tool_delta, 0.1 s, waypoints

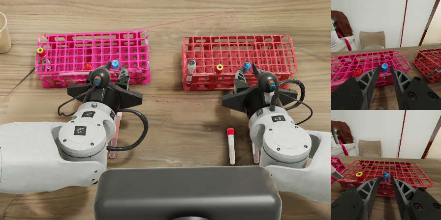R 190 771 503, -9 36 93, 100 0 10, 29. L -96 771 508, 12 36 92, 99 0 -13, 30. Camera 852, 1 89 46, 100 -2 0

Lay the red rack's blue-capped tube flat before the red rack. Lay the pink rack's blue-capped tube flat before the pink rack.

R502500503500500500479 L501500502500501499478
